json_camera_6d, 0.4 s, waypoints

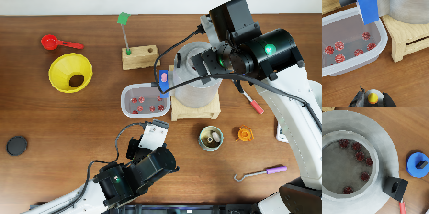R 142 -126 659, -3 -20 98, 88 -48 -6, 95. L -20 78 760, 18 -51 84, 96 29 -2, 15. Camera 898, -1 -35 -94
{"right": {"position": [0.142, -0.126, 0.659], "rotation": [-0.482, -0.856, -0.188, 0.875, -0.479, -0.064], "gripper": 0.095}, "left": {"position": [-0.020, 0.078, 0.760], "rotation": [0.234, -0.806, -0.543, 0.956, 0.292, -0.021], "gripper": 0.015}}

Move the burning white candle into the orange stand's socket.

{"right": {"position": [0.142, -0.126, 0.659], "rotation": [-0.482, -0.856, -0.188, 0.875, -0.479, -0.065], "gripper": 0.095}, "left": {"position": [0.150, 0.084, 0.789], "rotation": [0.466, -0.654, -0.596, 0.677, 0.697, -0.236], "gripper": 0.000}}
